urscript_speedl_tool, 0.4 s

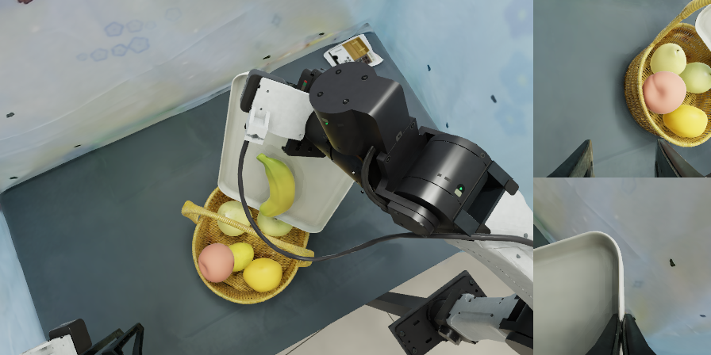R 24 446 231, -47 53 71, 33 -64 69, 4. L -218 618 -98, 16 72 67, 86 -44 27, 40. Camera 841, 0 97 24, 100 0 0

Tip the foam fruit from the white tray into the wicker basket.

speedl(in_tool([0.044, -0.013, 0.008, -0.13, 0.02, -0.04]), a=5) # right
rq_move(255) # right
speedl(in_tool([0.000, 0.000, 0.000, 0.00, 0.00, 0.00]), a=5) # left
rq_move(151) # left
